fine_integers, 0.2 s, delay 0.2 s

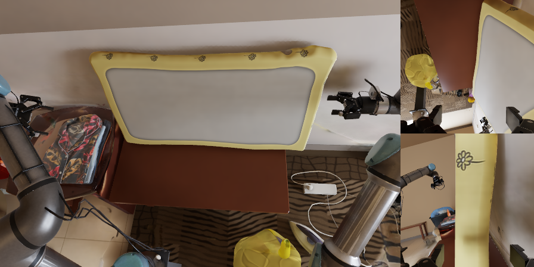R 696 -345 696, 1 100 0, 97 0 -26, 88. L 436 686 975, 15 -73 -66, 97 0 22, 87. Camera 19 20 1687, 46 16 -87, 9 -99 -13
69621,-34469,69615,-13232,-10101,-10194,8756,43569,68561,97495,17460,15859,-5362,8679

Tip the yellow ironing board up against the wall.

69616,-35078,69403,-13213,-10061,-10129,8760,43548,68562,97489,17464,15849,-5350,8760
